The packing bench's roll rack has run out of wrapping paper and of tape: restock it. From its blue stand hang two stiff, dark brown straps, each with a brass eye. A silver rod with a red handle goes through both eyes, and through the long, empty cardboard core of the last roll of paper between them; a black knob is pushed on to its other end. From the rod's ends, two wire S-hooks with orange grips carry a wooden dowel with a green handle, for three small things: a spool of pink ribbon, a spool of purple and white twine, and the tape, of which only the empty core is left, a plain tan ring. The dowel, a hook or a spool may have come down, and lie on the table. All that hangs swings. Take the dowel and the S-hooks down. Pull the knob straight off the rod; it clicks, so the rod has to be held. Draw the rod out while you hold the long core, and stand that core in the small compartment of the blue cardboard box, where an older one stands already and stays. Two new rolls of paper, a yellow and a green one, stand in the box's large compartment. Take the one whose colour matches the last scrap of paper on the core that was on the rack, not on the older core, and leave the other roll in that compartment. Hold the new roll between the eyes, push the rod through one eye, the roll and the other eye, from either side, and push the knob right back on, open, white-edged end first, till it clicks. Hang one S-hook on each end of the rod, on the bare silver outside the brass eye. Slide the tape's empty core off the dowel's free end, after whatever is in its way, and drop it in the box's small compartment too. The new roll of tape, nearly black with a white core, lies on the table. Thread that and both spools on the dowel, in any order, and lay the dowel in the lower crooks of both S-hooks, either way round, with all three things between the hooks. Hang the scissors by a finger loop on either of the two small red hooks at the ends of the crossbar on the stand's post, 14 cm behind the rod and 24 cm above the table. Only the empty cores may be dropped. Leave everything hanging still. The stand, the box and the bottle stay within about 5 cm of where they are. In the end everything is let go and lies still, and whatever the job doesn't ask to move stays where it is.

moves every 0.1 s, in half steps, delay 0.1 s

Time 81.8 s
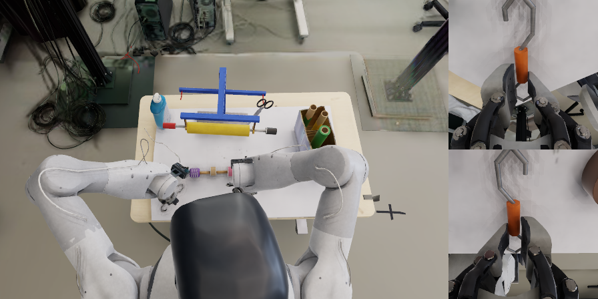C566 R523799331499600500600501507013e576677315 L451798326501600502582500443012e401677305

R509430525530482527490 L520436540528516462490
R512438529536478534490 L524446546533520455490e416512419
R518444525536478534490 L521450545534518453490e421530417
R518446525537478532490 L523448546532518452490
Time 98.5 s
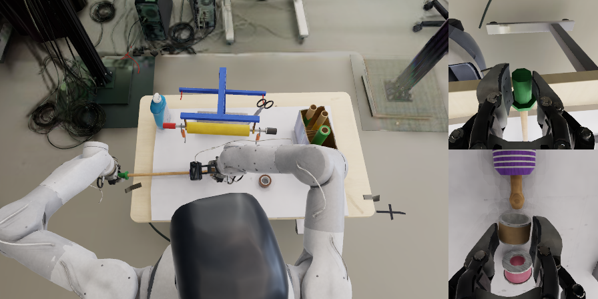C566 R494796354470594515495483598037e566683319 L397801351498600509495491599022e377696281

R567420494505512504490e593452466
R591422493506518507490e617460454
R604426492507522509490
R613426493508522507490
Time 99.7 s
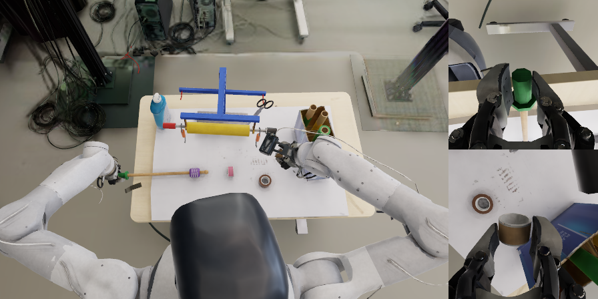C566 R556753359471587539549478584037e622676277 L397801351498600509495491599022e377696281

R589452590494552515490
R585460601492554514490
R581464604490552513490
R581468604488552513490e468494558
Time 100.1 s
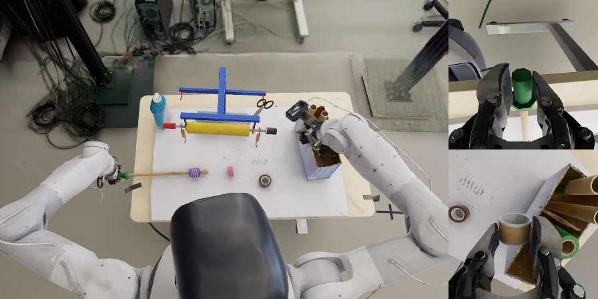C566 R574744376477587544579490561037e622678279 L397801351498600509495491599022e377696281

R569482590491546512490e470504559
R554496575494538510490
R531516541494520504490
R511528515498506499490
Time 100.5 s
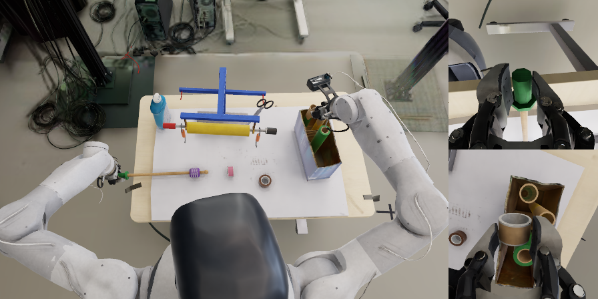C566 R586741393484588544594500535037e616677289 L397801351498600509495491599022e377696281

R502522501
R501508498
R502502501500500500521
R502502501500500500521
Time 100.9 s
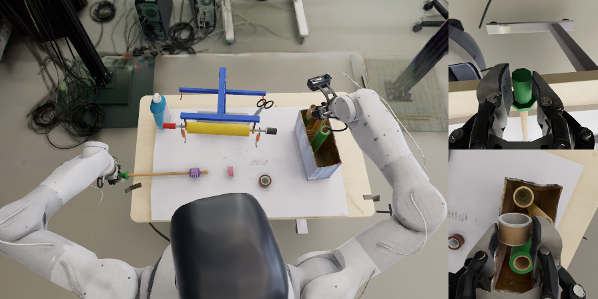C566 R587744394484589543594500534038e615678290 L397801351498600509495491599022e377696281

R502502501500500500517
hold
hold
hold
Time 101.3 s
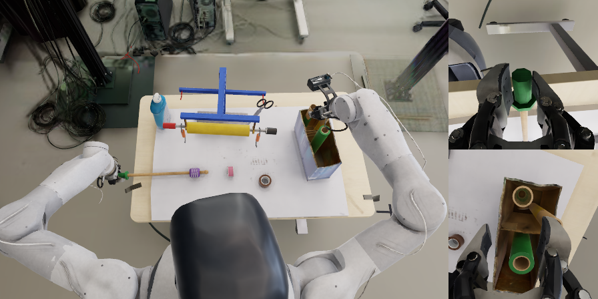C566 R587744394484589543594500534056e615678291 L397801351498600509495491599022e377696281

hold
hold
hold
hold
hold
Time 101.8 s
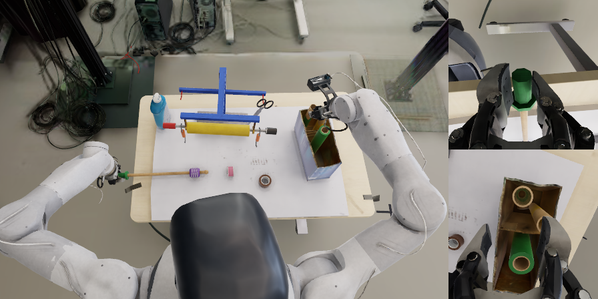C566 R587744394484589543594500534056e615678291 L397801351498600509495491599022e377696281

hold
hold
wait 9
R491494479500492496508
R483490461500484489508
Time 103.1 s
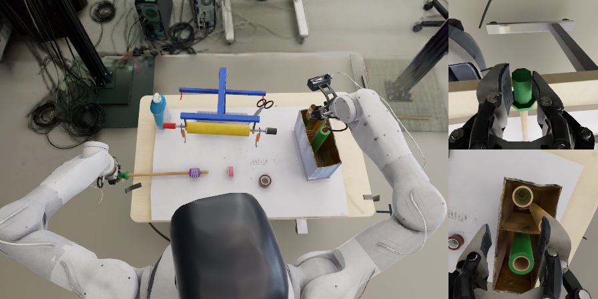C566 R587744393485589543594499535058e616678290 L397801351498600509495491599022e377696281

R465480426501472481505
R453476397500462474500
R441472384500454472500
R439474383501452470500e532514448
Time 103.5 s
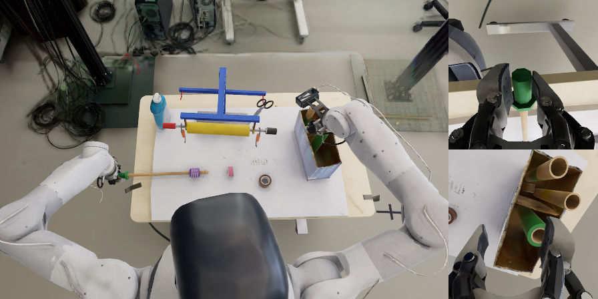C566 R580741377490591540582485555064e619676282 L397801351498600509495491599022e377696281

R425494392502450475500e523520468
R407512404502446479500
R401540426500448483500
R397560446500452489500
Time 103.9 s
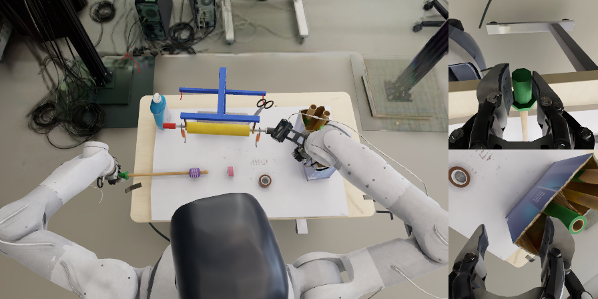C566 R565742357493592538554472579064e622677277 L397801351498600509495491599022e377696281

R398580465500456496500e475506557
R399588477499460497500e470516570
R400596486497464501500
R401596495496466505500
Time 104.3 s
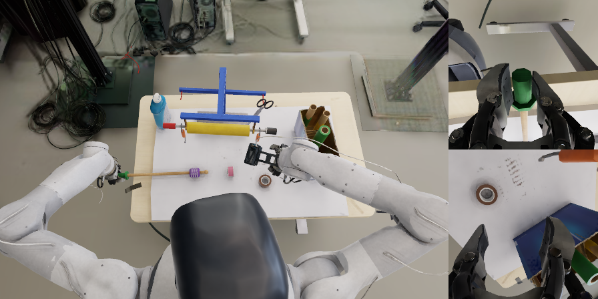C566 R544757352484592536526469591064e617677287 L397801351498600509495491599022e377696281

R408598500496468505500
R409596502497468503500
R418586500497472503500e448552570
R429574500499476504500e456556556
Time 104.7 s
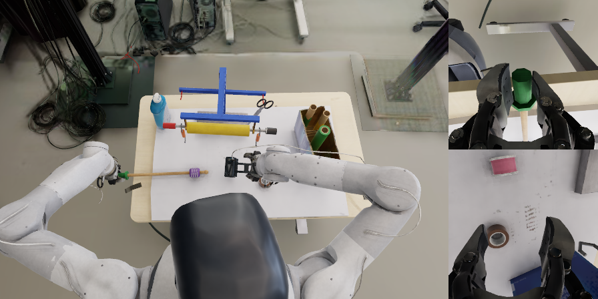C566 R525776353473592530505470595064e605682303 L397801351498600509495491599022e377696281

R449552499499484504500
R468534498497490501500
R484514502
R494504500
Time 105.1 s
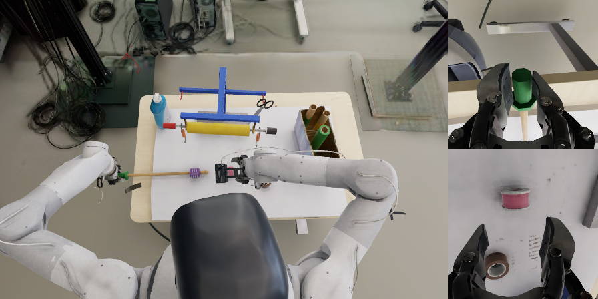C566 R516786353469591526495471596064e599688310 L397801351498600509495491599022e377696281

hold
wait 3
R492512503500498500500
R488526508500496500500
R486542514
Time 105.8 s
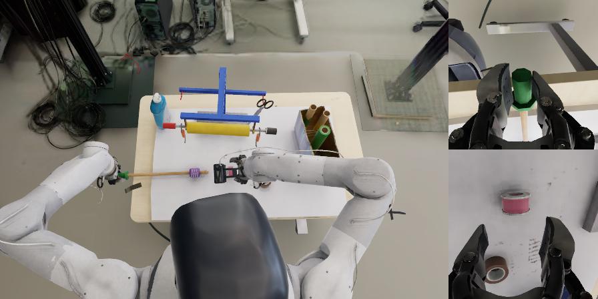C566 R514787353468591526494471595064e597690311 L397801351498600509495491599022e377696281

R484552513500498500500
R487548512
R490542509
R493528508e491528507
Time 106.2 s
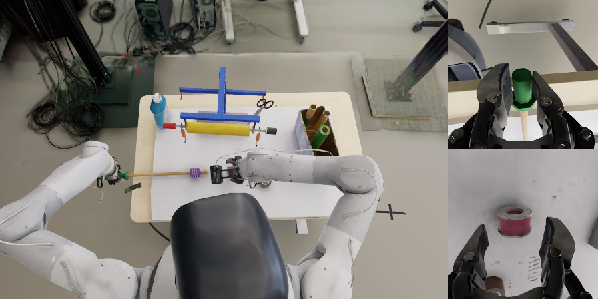C566 R511796356467591525492471595064e593695315 L397801351498600509495491599022e377696281

R496518505e497522503
R499506504500500500460
R501502503500500500460
R502500501500500500460
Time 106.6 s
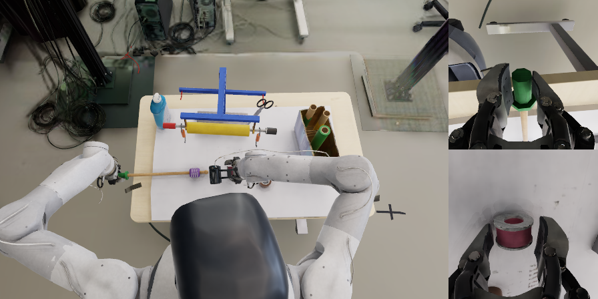C566 R510799357468591525492471595048e591698316 L397801351498600509495491599022e377696281

R502500501500502500460
R502500501500502500460
R500500500500500500460
L517500500
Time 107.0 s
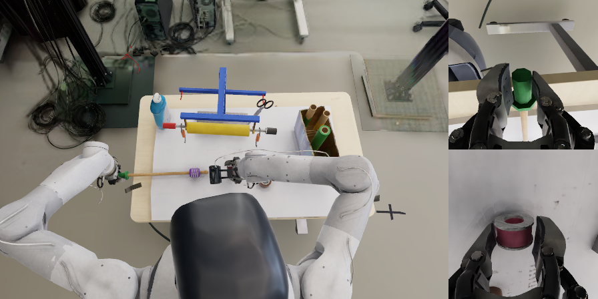C566 R510799357468591526492471595045e591698316 L397801351498600509495491599022e377696281

R500500500500502500490 L536498502
L557498503
R500500500500504500490 L567496505501500498490
L569494506
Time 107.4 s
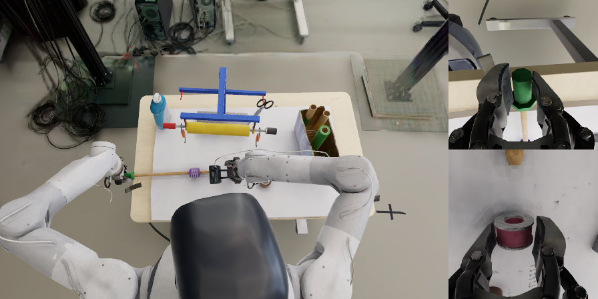C566 R510799357468591526494471595045e591698316 L406801351499600508494492599022e379696284

L566494507
L553496506
L542498504
L535498503
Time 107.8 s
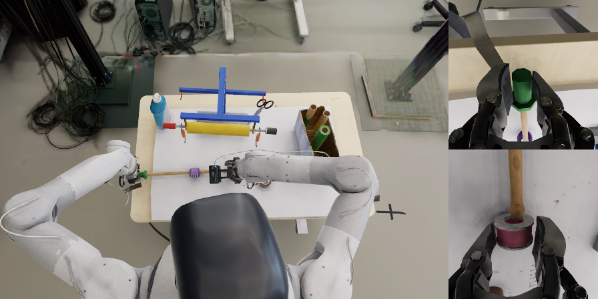C566 R510799357468591526494471595045e591698316 L416800352499600508494492599022e381696288

L538498502
L554498504
L569498504
L578498505
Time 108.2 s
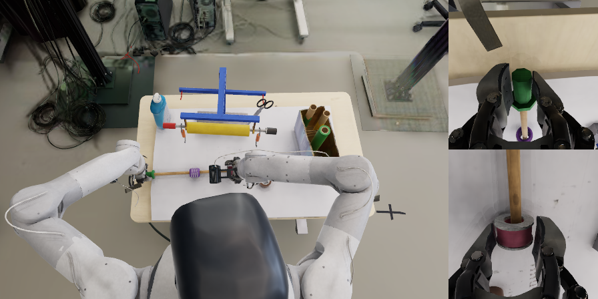C566 R510799357468591526494471595045e591698316 L427800352499600508493492599022e385697294

L578498505
L577500503
L576500505
L558500502
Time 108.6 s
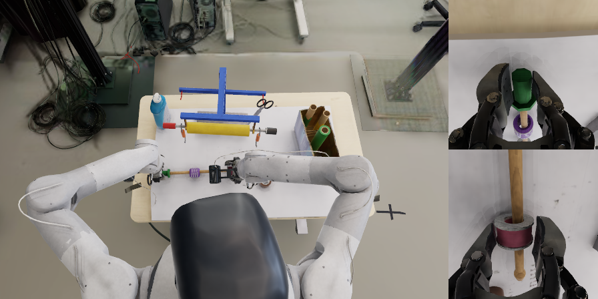C566 R510799357468591526494471595045e591698316 L441800353499600508494492599022e391698300

L540498503e514514512
L516500502e504512501
L506500500
hold
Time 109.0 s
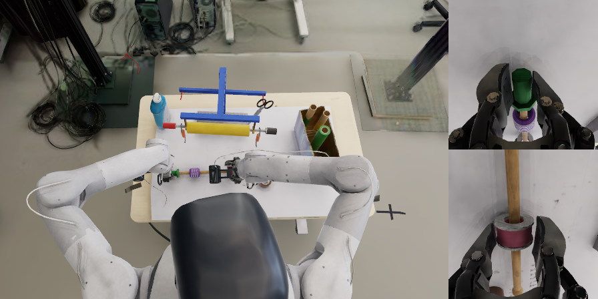C566 R510799357468591526494471595045e591698316 L448800353499600508494492600022e394700303

hold
hold
R500498500500500500521
R500498500500500500521
R502496501500500500517
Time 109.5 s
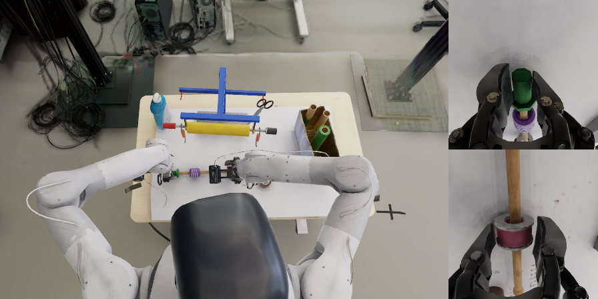C566 R510799357468591526494471595054e592698316 L448800353499600508494492599022e394700303

R504494500
R514472493 L500500500503500499490
R525450486
R544440481498512506500 L502496501513500499490
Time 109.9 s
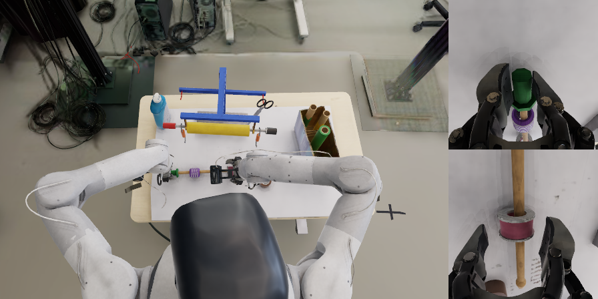C566 R512796355468591526494471596064e595696314 L447800353499600509494491599022e393700302

R559442476494522510500 L503492503526500500490
R579468474491538518512 L501490496532502500490
R592490470488552523512e608544408 L502488494538502502490
R598504464483558526507e605558393 L495478491540504501490
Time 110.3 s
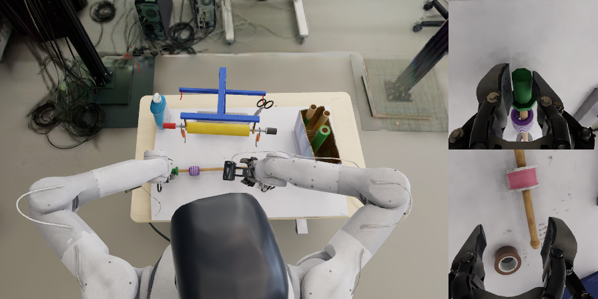C566 R525787351465589528517476596072e610694302 L447798356498595530494470595022e389700298

R594506464483558527500 L485470490543506500490
R585504470486552525500 L461452491537506500490
R576504472487546523500 L444440488529510499490e438486406
R551502481491532516500 L438432499529510499490e441486399
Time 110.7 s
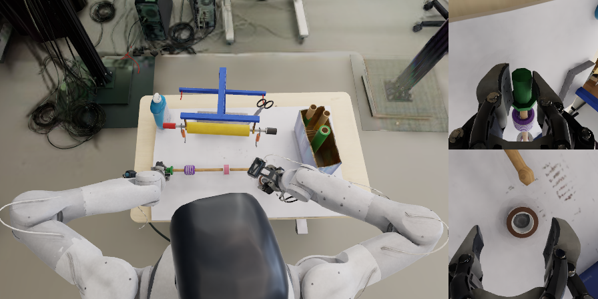C566 R544788344461586533556494583075e627704281 L441789355499582557499443582022e381699287

R532502489494520509500 L444438495527508498490
R515500495499508504500 L463456496518504499490
R506500500 L475474497511502500490
L492484499507504499490
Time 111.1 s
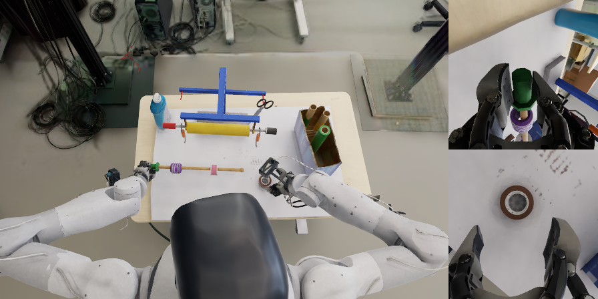C566 R550788342461585535566500575075e630707271 L431779355502572569502431572022e373696271

L497496497
hold
hold
hold
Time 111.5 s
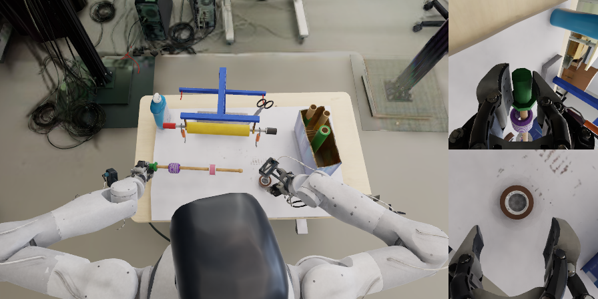C566 R550788342461585535566500575075e630707271 L430778355503571570503430571022e372696268

hold
hold
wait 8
R495512507
R489526511
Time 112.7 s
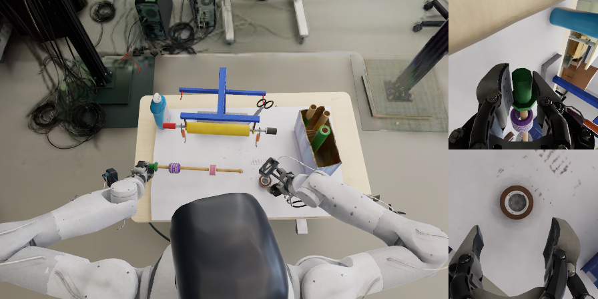C566 R550789343460585536566499575075e630707273 L431777355504571571503429571022e372696268

R484542513
R481550516
R481548514
R485542511
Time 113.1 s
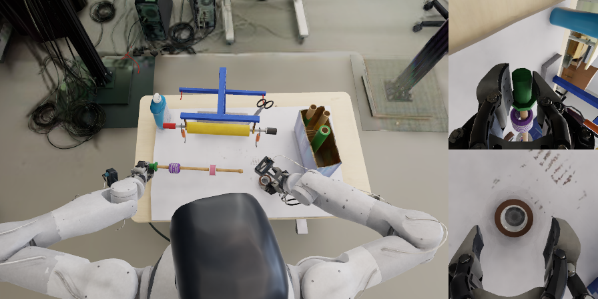C566 R546796346460585536566499575075e627706280 L431777355504571571503429571022e372696268

R489528506
R493518501
R496508500498500499460
R498504499498500499460
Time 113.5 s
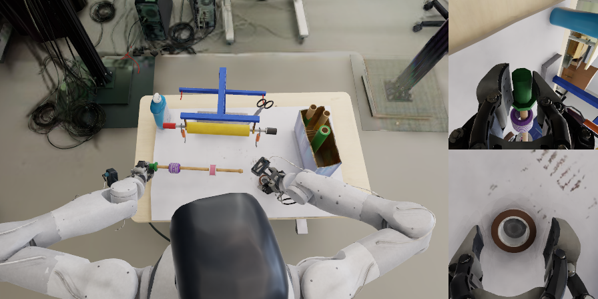C566 R544801347461585535566500575069e625707285 L431777355504571571503429571022e372696268

R499502502498500499460
R500502500500500500460
R498502499500500500460e501508496
R499502497497500501460
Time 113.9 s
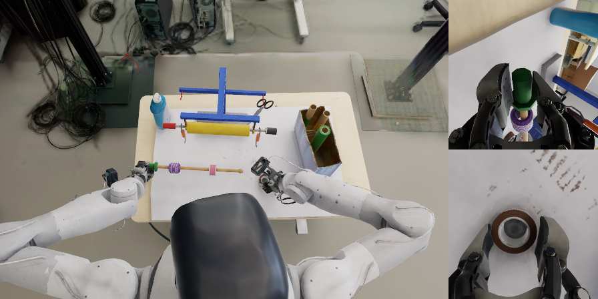C566 R544801348461585535566499575052e624707286 L431777355504571571503429571022e372696268

hold
hold
hold
hold
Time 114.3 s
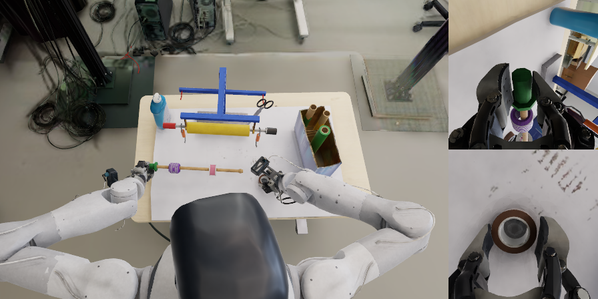C566 R544801348460585534566500575052e625707285 L431777355504571571503429571022e372696268

R499484497
R495466496
R486458503494512519490
R481462510490524537490
R488480514485530542490
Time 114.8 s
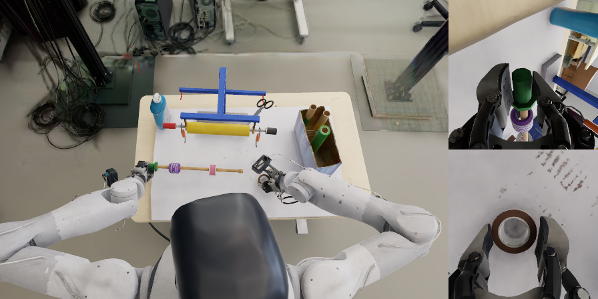C566 R542796346455583533570510571052e626708282 L431777355504571571503429571022e372696268

R488492514482532545490
R490496513480534546490
R492496514480534546490
R492492514480532546490e505524483
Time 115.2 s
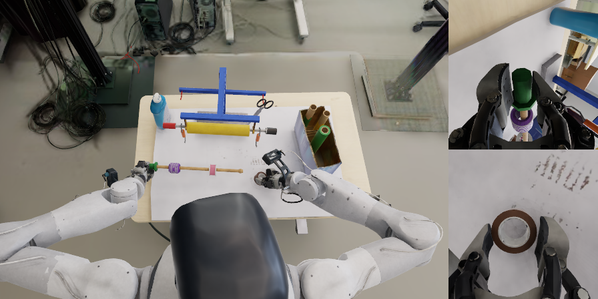C566 R539794348437570534575544549052e628711278 L431777355504571571503429571022e372696268

R493492512478532543490e504524484
R491490512478532545490
R490486509478530545490
R492484510478530545490
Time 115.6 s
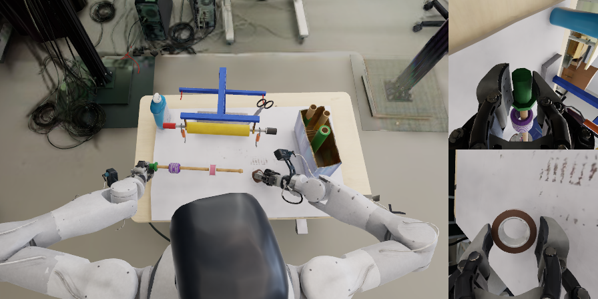C566 R537792350425552540563575522052e628715275 L431777355504571571503429571022e372696268

R492482510478530545490
R491482507476528544490
R489478506473526545490
R485472505471522545490
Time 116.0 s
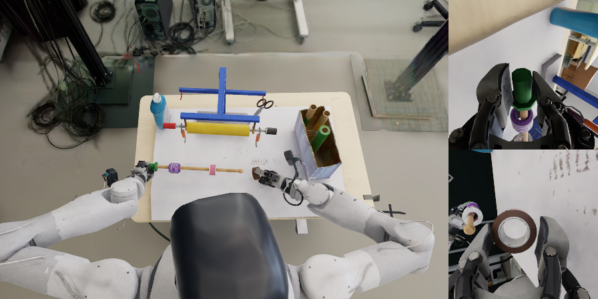C566 R535788351420534550536593494052e628717275 L431777355504571571503429571022e372696268

R483466500471520545490
R476458495474512539490e502512490
R471456491474502533490e502510490
R473466498486500520490
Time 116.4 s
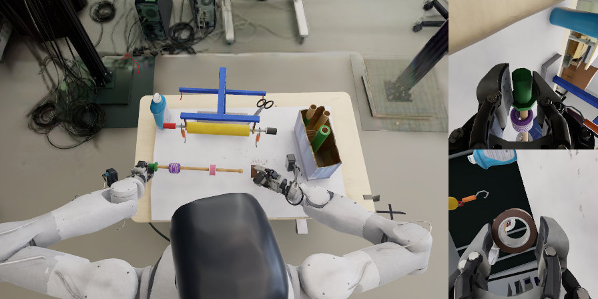C566 R531781351418521553505595470052e628719274 L431777355504571571503429571022e372696268

R471478501497500507490
R480488501
R491492501
R497496503
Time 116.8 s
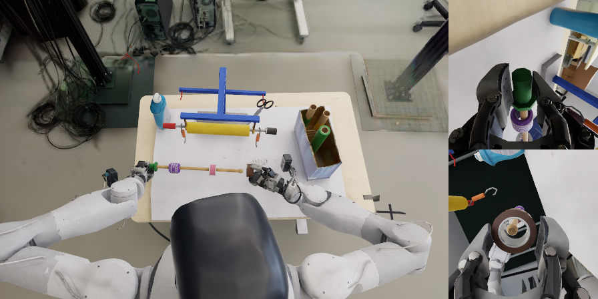C566 R527778350417518553499594466052e628720274 L431777355504571571503429571022e372696268

R497496503
R497496503
R497496503
R499496504
R499498502
hold
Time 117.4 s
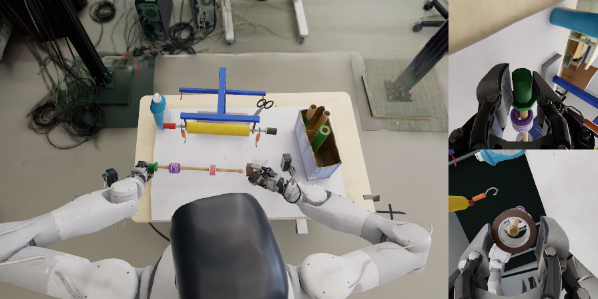C566 R527777351417518553499594466052e628720274 L431777355504571571503429571022e372696268

hold
R493494495
R487490488499502497490
R477488487
R473488491
R465494495
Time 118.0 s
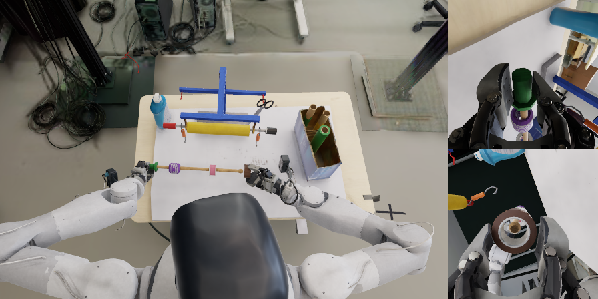C566 R524776349418519554500594466052e628720275 L431777355504571571503429571022e372696268

R460496499
R458500498
R458500498
R455502499
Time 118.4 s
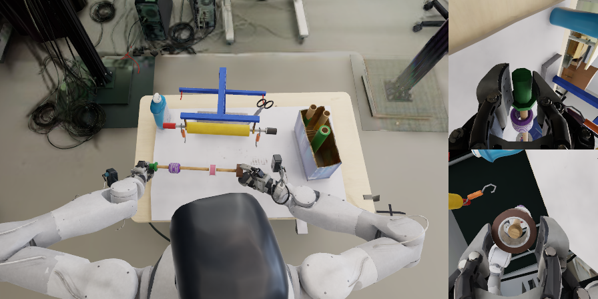C566 R516775349418519554500594466052e625722279 L431777355504571571503429571022e372696268

R451504500
R447506498
R446506500e474532526
R457506500e477528519
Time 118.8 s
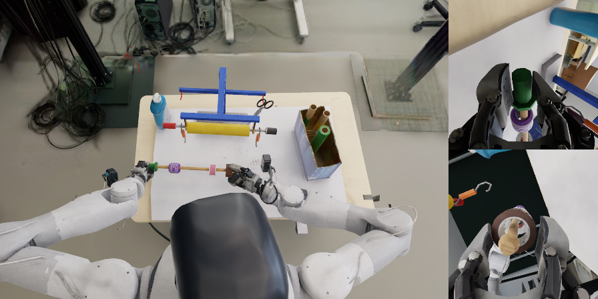C566 R506776350418519554500594466052e621725286 L431777355504571571503429571022e372696268

R468506500
R485504500
R494500500
R500500500500500500523
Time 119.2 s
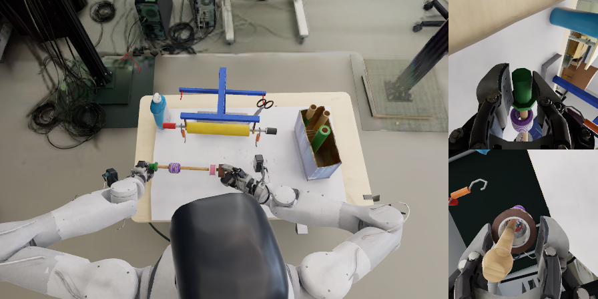C566 R501777350418519553499594466052e618728289 L431777355504571571503429571022e372696268

R500500500500500500523
R500500500500500500519
hold
hold
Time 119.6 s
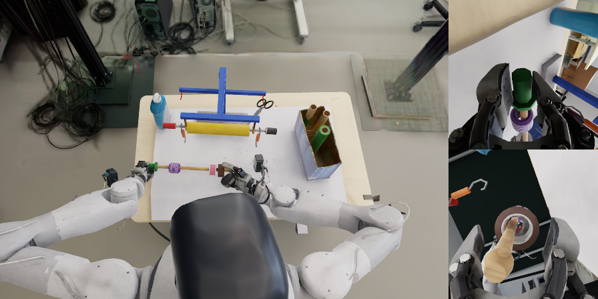C566 R501777350418519553499594466074e618728288 L431777355504571571503429571022e372696268

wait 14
R507494483 L502498501
R513488468
R526484450500504500500
R535480441499506497500
